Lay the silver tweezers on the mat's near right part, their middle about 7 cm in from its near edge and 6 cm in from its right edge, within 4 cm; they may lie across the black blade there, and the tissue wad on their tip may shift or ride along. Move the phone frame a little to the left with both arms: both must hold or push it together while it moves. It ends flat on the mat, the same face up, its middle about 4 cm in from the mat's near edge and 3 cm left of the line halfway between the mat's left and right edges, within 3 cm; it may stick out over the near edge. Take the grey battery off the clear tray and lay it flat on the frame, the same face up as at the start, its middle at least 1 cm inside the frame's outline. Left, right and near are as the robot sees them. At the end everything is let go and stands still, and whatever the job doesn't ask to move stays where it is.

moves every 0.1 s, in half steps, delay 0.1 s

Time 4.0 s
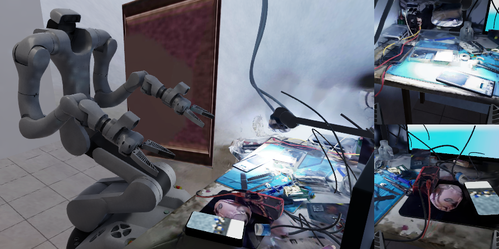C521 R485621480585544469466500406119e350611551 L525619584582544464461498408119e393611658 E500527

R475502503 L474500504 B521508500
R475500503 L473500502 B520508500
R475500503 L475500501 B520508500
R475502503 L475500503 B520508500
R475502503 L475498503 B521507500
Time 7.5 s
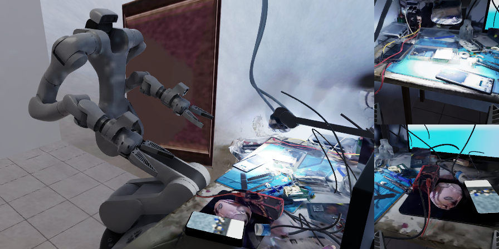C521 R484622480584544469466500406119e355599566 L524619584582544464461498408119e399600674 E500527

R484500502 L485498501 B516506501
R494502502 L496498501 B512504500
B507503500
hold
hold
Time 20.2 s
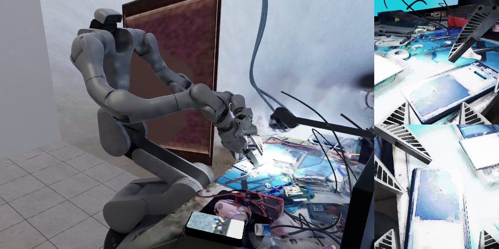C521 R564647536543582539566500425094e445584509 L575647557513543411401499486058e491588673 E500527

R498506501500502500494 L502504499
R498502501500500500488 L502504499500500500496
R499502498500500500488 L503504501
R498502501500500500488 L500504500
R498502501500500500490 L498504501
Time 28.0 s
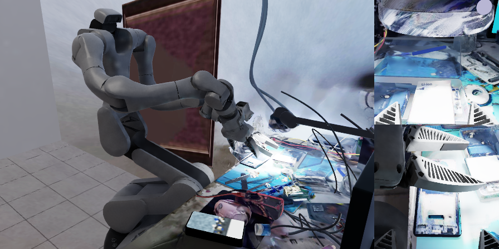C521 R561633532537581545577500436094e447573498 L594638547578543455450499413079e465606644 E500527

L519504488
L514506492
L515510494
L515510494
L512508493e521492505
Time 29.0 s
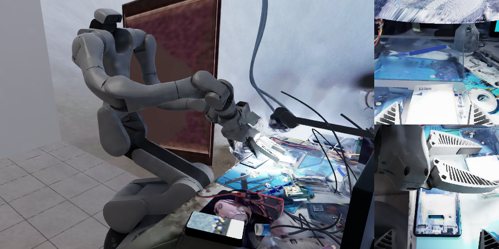C521 R561633532537581545577500436094e447573498 L600642543578543454449499414077e472603643 E500527

L500506500500500500490
L500504500501500502490
L500506500501500502490
L497506499501500502490
L498504501500500500490
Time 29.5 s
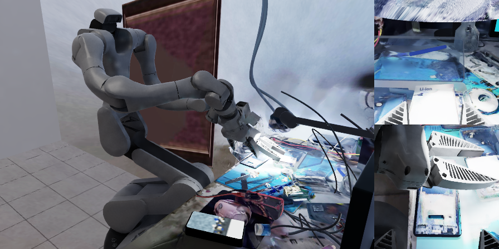C521 R561633532537581545577500436094e447573498 L600642543578543453449499414056e473603643 E500527

L500504500500500500493
L500504500500500500495
L498504501501500502495
L498504501501500502505
hold
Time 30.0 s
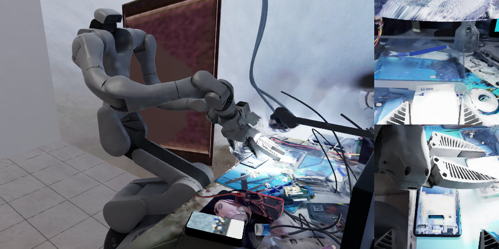C521 R561633532537581545577500436094e447573498 L600642543578543453449499414056e473603643 E500527

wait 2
L498488501
L496474501
L499476503
L501486502
L501494502
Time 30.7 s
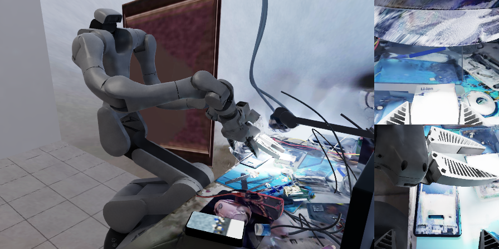C521 R561633532537581545577500436094e447573498 L599640543577544453449499414056e472603643 E500527

L503494501
L503494501
L503496501
L502496499
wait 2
L481498507499504498500
L459500516499510498500
L440508523502512499500
L429514527503514501500
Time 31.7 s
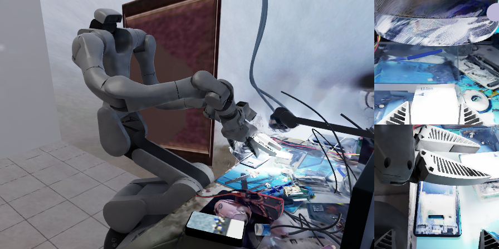C521 R561633532537581545577500436094e447573498 L595638545576542450446499416056e469605647 E500527

L441514520501512504500
L448516522503510503500
L450512521503510501500
L452512520501510502500
L461512517501508502500
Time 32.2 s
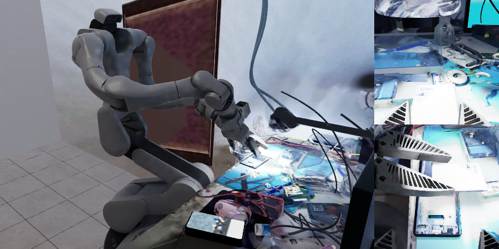C521 R561633532537581545577500436094e447573498 L581639550571542443437500422055e461608658 E500527

L473516513
L480520510
L484518508
L487512505500504500500
L491510504
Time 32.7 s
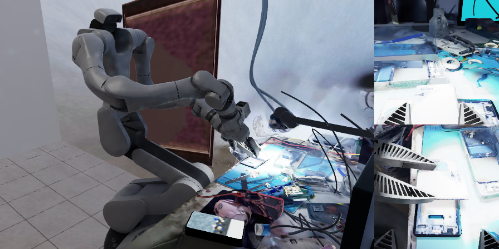C521 R561633532537581545577500436094e447573498 L575642553569543442435500424055e457608663 E500527

L495510504
L498514501
L498516501
L498512501
L498506501
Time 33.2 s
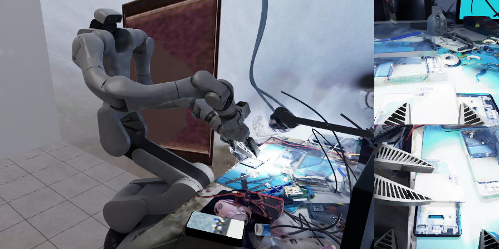C521 R561633532537581545577500436094e447573498 L575644553568543441435500424055e456608664 E500527

L497506499500500500521
L497506499500500500521
L500506500500500500512
hold
hold
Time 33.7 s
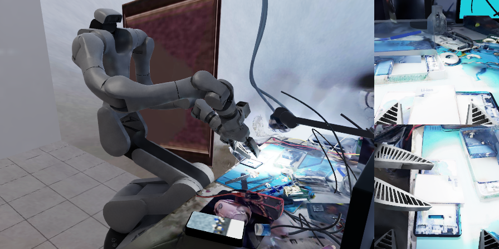C521 R561633532537581545577500436094e447573498 L574645553568543441435500424074e455608665 E500527

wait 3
L493484505
L488468509
L473456525
L461450538
L462460534
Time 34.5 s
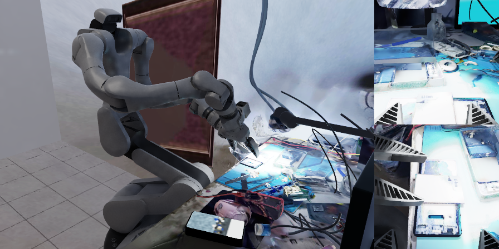C521 R561633532537581545577500436094e447573498 L571638556568542441435500424074e453609667 E500527

L468472527
L483488517
L494498507
L499502503
hold
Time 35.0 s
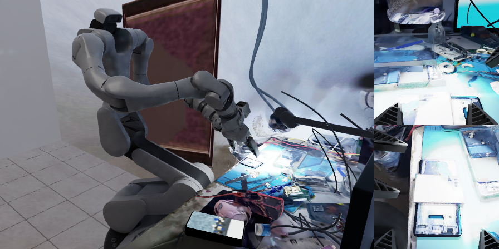C521 R561633532537581545577500436094e447573498 L566633560568543441435500424074e449609670 E500527

hold
hold
hold
hold
hold
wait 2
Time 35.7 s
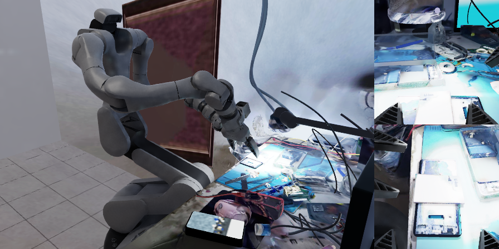C521 R561633532537581545577500436094e447573498 L566633560568543441435500424074e449609670 E500527

hold
hold
hold
hold
hold
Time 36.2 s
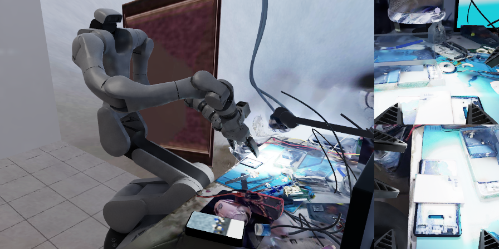C521 R561633532537581545577500436094e447573498 L566633560568543441435500424074e449608670 E500527

hold
hold
hold
hold
hold
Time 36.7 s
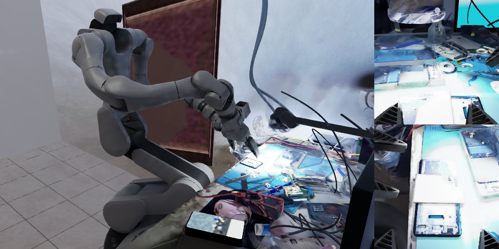C521 R561633532537581545577500436094e447573498 L566633560568543441435500424074e449608670 E500527

done
